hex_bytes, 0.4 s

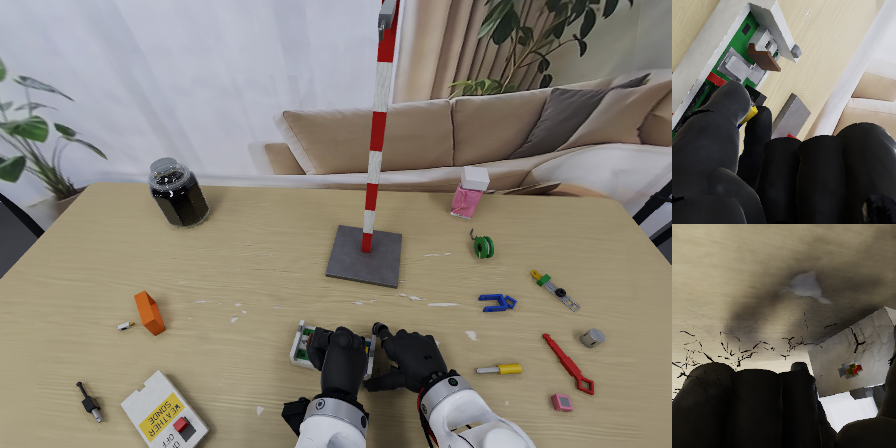R 84 612 204, -70 70 14, -20 0 -98, 72, tips -17 -95 213, 0 -190 207, -4 -128 129, 4 -129 100, 23 -132 101. L -16 560 199, -27 91 32, 27 -25 93, 11, tips -6 152 189, 1 159 179, -21 139 96, -6 135 87, 10 128 81. Camera 621, -1 74 68, 100 1 0

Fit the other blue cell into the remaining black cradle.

807805805805809802B56800800800800800800800800800800800800800800800800800800800800800FFF800800800800800800800800800800800800800800800
